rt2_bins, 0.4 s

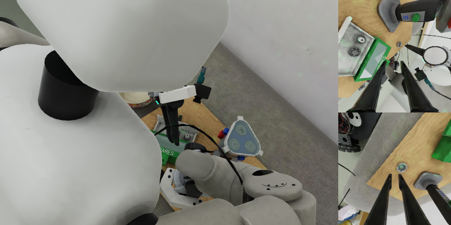R 176 -51 53, 0 0 -100, 77 64 0, 11. L 225 74 84, -31 -69 -66, -16 -64 75, 31. Camera -46 -261 819, 34 44 -83, 79 -61 0

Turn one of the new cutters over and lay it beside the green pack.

0 128 128 128 128 128 128 199 160 147 129 203 110 127 89
